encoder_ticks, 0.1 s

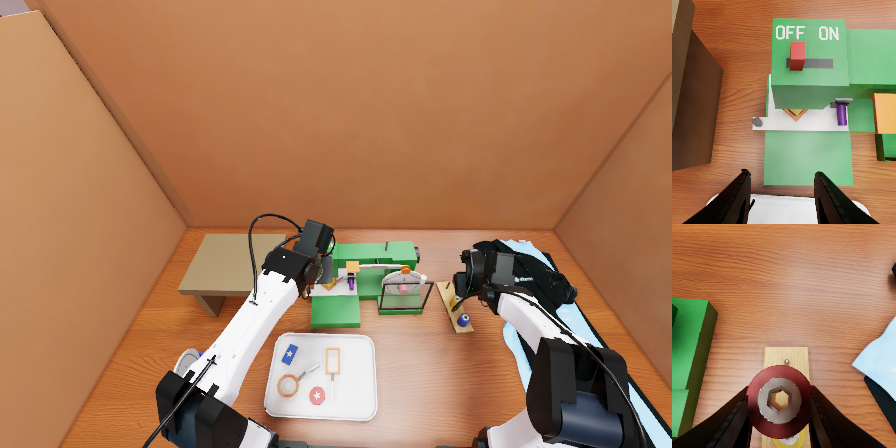R joints -9 96 59 -12 -11 -13, 435 -297 138, 69 7 -72, 11 -99 1, 30. L joints -22 89 88 -57 -14 -20, 371 143 271, 57 2 -82, 4 -100 0, 36. Camera -41 52 863, 70 5 -71, 3 -100 -3
1940,3135,2722,1912,1921,1902,30,1796,3058,3050,1396,1890,1819,36

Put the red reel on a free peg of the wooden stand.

1928,3141,2684,1942,1905,1892,20,1796,3058,3050,1396,1890,1819,36
